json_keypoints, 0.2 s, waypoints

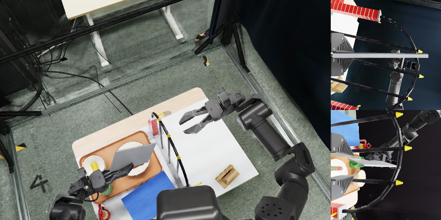R 440 -65 304, -31 91 -26, 95 32 0, 37. L 330 183 210, 39 -92 -1, -90 -38 22, 6. Camera 17 39 1359, 44 -3 -90, -11 -99 -2
{"right": {"points": [477.3, -174.5, 335.2, 413.2, -73.9, 304.1, 467.0, -55.6, 304.2]}, "left": {"points": [282.7, 293.8, 210.9, 317.9, 178.3, 213.0, 341.4, 188.4, 207.3]}}

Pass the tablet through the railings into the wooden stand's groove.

{"right": {"points": [477.3, -174.5, 335.2, 413.6, -73.7, 304.1, 466.6, -55.8, 304.2]}, "left": {"points": [296.2, 296.6, 211.0, 331.7, 181.5, 211.6, 350.1, 188.9, 208.7]}}
